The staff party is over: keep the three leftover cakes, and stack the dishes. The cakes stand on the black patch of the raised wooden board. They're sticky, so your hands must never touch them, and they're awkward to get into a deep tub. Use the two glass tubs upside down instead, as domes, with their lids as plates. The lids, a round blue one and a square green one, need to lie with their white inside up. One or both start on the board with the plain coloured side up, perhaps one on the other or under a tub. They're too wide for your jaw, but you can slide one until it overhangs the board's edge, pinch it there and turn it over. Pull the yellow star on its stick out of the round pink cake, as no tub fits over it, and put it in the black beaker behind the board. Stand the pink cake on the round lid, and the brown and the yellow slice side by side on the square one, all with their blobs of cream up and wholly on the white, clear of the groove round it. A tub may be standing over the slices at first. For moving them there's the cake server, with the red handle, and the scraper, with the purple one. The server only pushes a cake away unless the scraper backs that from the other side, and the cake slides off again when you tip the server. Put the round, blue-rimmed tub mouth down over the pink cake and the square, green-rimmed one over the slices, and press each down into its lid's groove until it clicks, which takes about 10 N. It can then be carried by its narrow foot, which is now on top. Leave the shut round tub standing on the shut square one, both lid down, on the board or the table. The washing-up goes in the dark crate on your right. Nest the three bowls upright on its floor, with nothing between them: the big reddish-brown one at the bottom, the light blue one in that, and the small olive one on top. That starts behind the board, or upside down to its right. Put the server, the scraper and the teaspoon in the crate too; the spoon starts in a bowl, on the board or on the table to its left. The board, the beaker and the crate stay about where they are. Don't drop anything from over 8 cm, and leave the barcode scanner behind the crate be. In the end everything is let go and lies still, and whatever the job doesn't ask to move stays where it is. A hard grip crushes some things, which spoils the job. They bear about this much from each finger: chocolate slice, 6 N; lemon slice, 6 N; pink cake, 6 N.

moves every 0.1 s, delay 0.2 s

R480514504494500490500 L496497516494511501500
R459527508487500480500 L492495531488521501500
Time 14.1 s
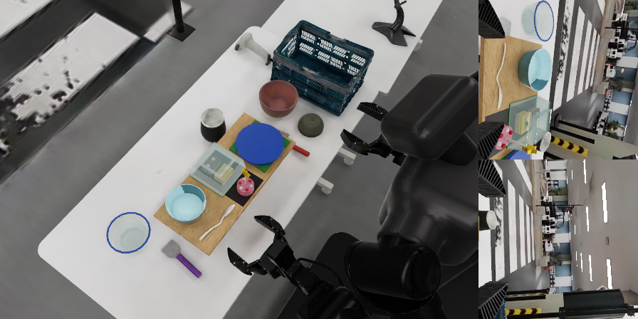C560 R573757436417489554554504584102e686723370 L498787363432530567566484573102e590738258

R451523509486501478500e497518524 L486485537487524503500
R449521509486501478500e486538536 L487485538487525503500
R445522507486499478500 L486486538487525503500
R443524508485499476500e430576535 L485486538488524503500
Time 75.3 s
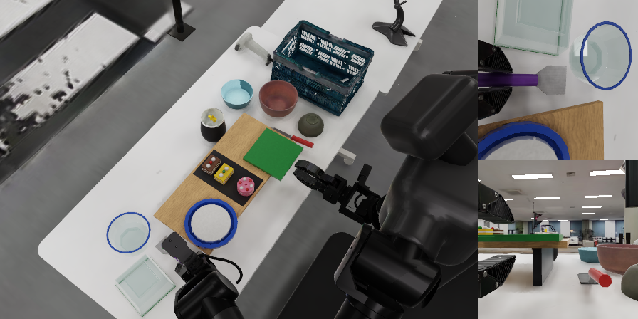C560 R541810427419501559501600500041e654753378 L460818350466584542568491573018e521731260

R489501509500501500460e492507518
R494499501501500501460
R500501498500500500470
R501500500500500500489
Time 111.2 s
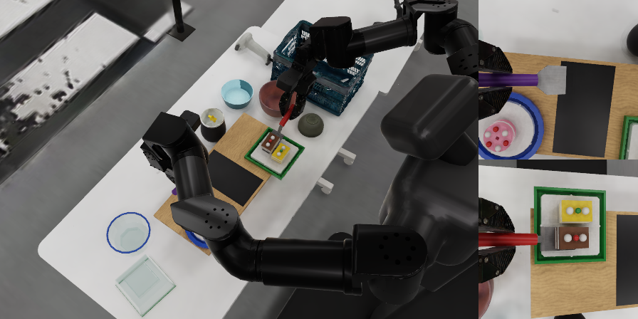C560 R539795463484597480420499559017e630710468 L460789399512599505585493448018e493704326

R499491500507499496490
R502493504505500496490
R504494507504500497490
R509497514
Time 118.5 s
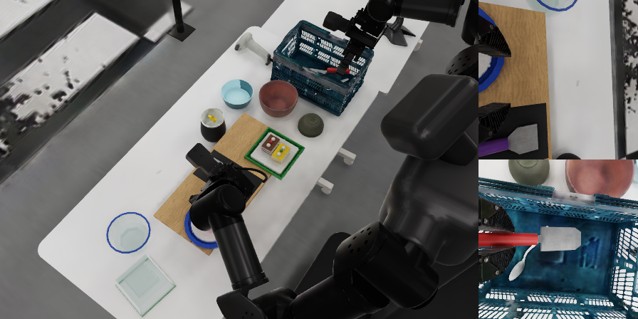C560 R588805512484598511548498588017e653703466 L466799395461585534565499576069e515743298

R500524499 L455503453499501500516
R500517498 L461505449499502500510
R499507500500500500514 L467507443498502500510
R499502499500500500512 L471508440498502500507
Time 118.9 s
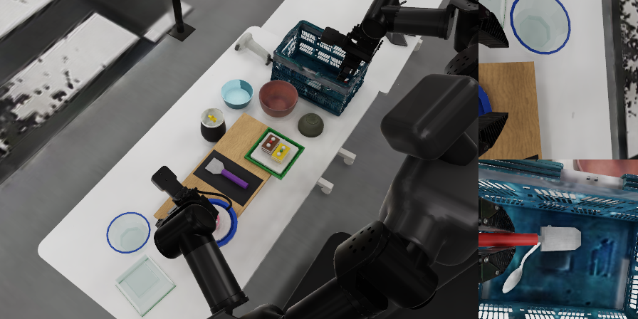C560 R589816512484598510548498588017e650709465 L448800377463586536568499574088e508734286

R499500499500500500510 L474511440499502500508
L475511439499502499506
L479511446498502499507
L480509452498502500505
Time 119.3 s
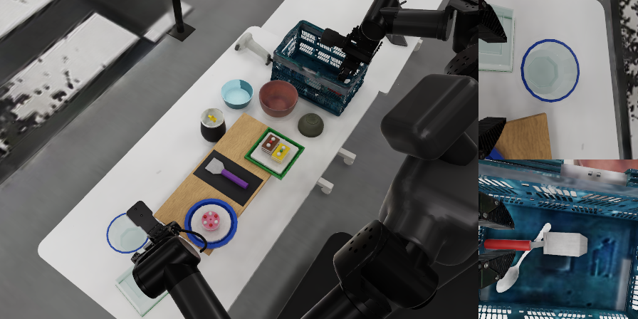C560 R589817512484598510548498588027e650710465 L436803354465586537571499571096e506725273

R499489500 L488507468
R499478500 L492505477e503499494
R499471503 L498504490e503503499
R499471502 L500502495
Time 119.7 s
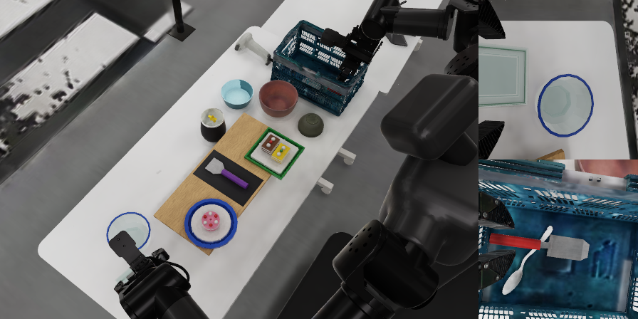C560 R589813511485598510548499588027e651708465 L429805341465586537572500569101e507720267

R499482502
R499493502
hold
hold
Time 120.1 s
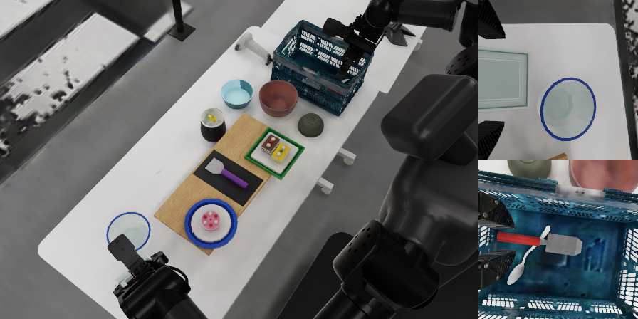C560 R588806512484598510548499588027e652704466 L429806340465586536572500569101e507721267

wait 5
R497517503499506500500 L498514501
R494534506498513500500 L496527503500501500500
R493541504498512500500 L500532504
R495537505499508500500 L499528502
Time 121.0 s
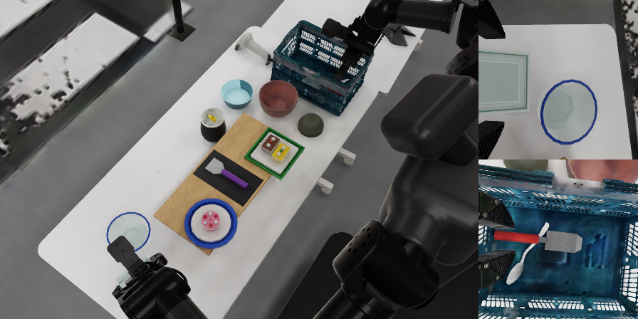C560 R588812513485598511555499583027e649708465 L428811340465586537573500569101e507723269

R498528503499504500500 L498521501
R499522500 L499515501
R500511501500500500472 L498506501500500500460
R499504499500500500472 L499501501500500500460
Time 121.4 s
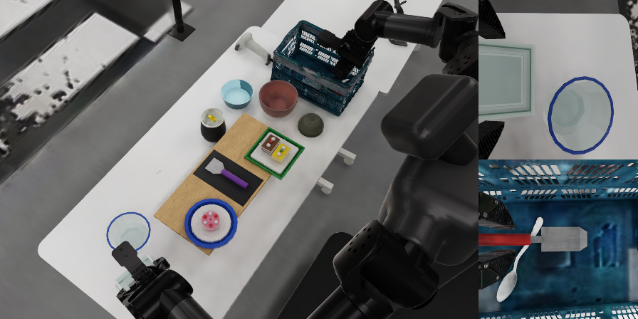C560 R587825514486598511561500579027e643716464 L428820341466587536573500569101e508727272

R499500500500500500482 L499499501500500500460
R499500500500500500484 L500500501500500500460
R498500500500500500484 L500500500500500500460
R498500500500500500484 L500500500500500500460
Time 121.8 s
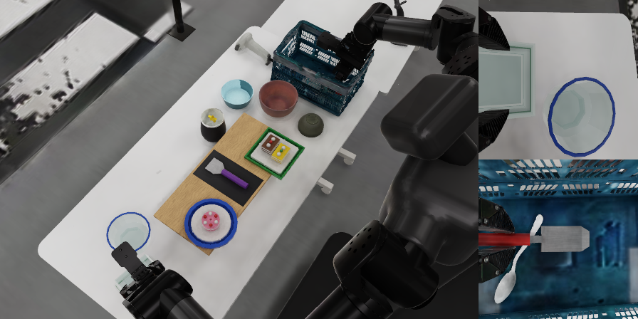C560 R587825514487599510561500579017e642717464 L428820341466587536573500569076e508727273

L500500500500500500460
hold
hold
hold
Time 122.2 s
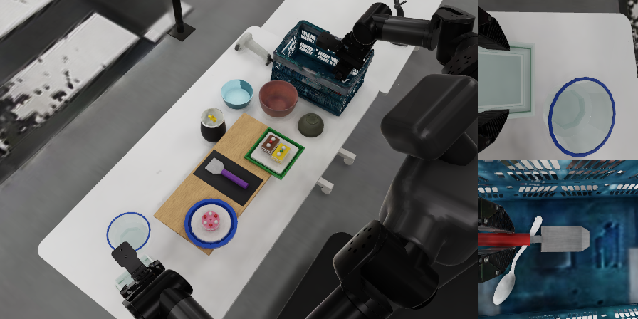C560 R586825514487599510561500579017e642717464 L428820341466587536573500569076e508727273

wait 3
R499495500501498500490 L500495500
R498491501501496501490 L500491500
R497493503501491501490 L498481501
R495498503501488501490 L497472502
R491500502501486502490 L496465502
R492501503502486502490 L496463503
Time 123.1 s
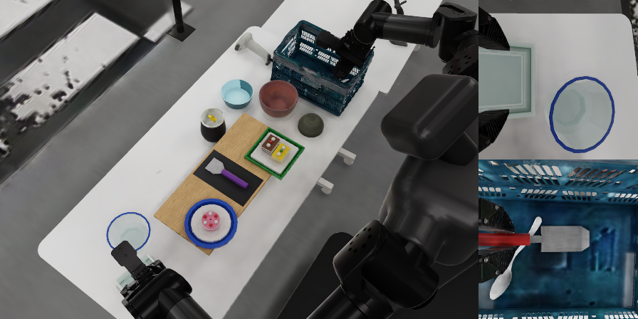C560 R585823515485598510551499586017e643715465 L429815340467587536573499569076e507725271

R494502502502488501490 L495475503
R495504501501490501490 L496489503
R497507500500494501490 L498497502
R499510499 L498497502
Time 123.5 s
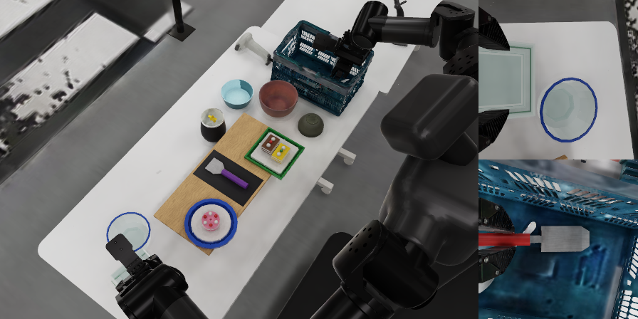C560 R582824516481598510535498594017e642715465 L428807340466587536573500569076e506721269

R500507499499500500514 L498497501
R500502499499500500512 L498497501
R501501498500500500510 L498497501
L499498501
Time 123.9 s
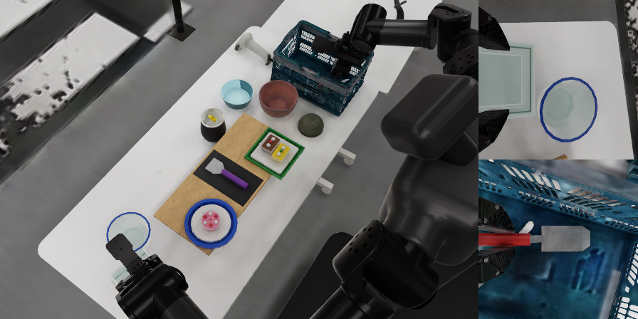C560 R582827517480598509534498594025e641716465 L428807340466587536573500569076e506721269

L499498501
hold
hold
hold
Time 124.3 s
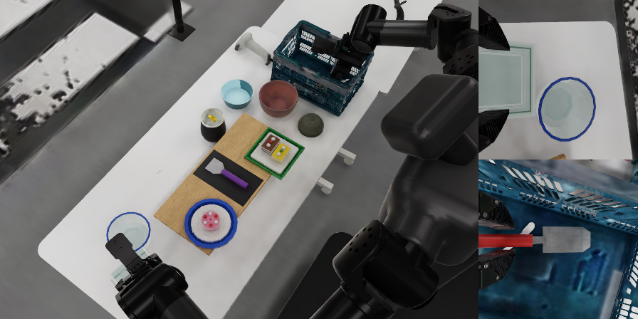C560 R582827516480598509534498594028e642715465 L428806341466587536573500569076e506721269

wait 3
R499485500
R499470500
R498462503
R498462502
R498478501
R498492502
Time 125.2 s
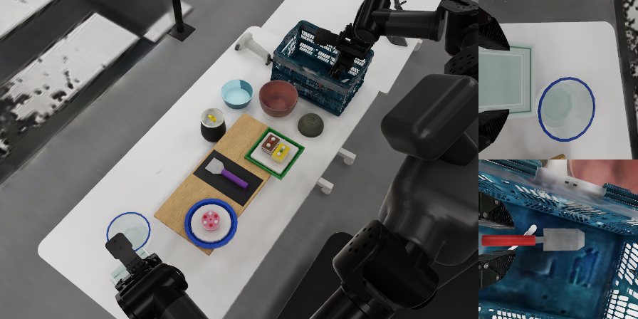C560 R583814516481598509534498594028e645710466 L428806341466587536573500569076e506721269

hold
hold
hold
R500475499500501500500
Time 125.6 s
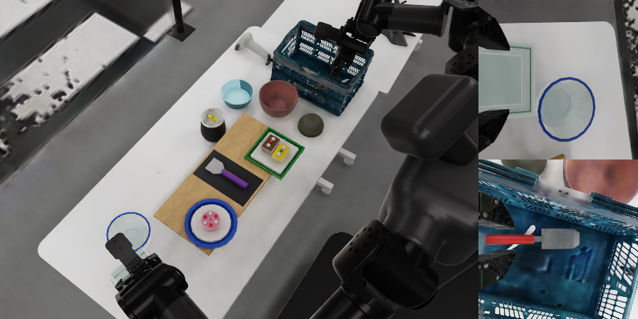C560 R582812516480598509534498594028e648706467 L428806341466587536573500569076e506721269

R500449499500503501500
R489444496502503502500
R481456485501503502500
R471476468500502502500
R466486464501503502500
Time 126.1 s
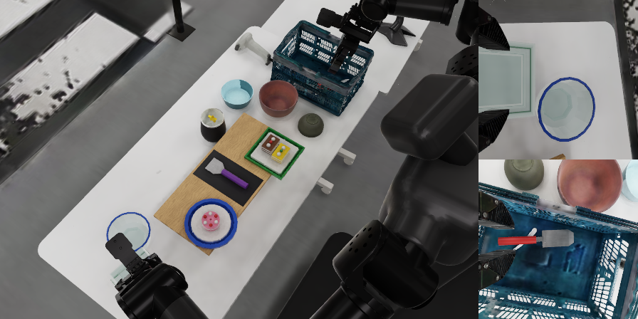C560 R579794511480598510539499592028e649702467 L428806341466587536573500569076e506721269

R461496452499502502500
R461499451500502501500
R460500450500503501505
R459500450500503502505
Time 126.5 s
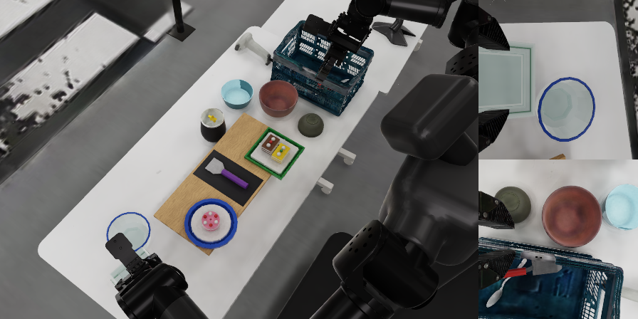C560 R565790495479597512543498590028e645707467 L428806341466587536573500569076e506721269

R461501450500502502500
R461501450500502501500
R460501449500503501500
R459501448499503502500e469527488
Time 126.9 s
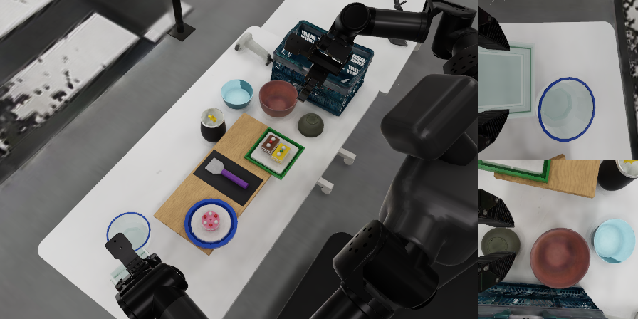C560 R548790475478597514548498588032e636716465 L428806341466587536573500569076e506721269

R460500449499502502500e467525487
R460500448499502501500
R460501449500503501500
R460504449500503501500
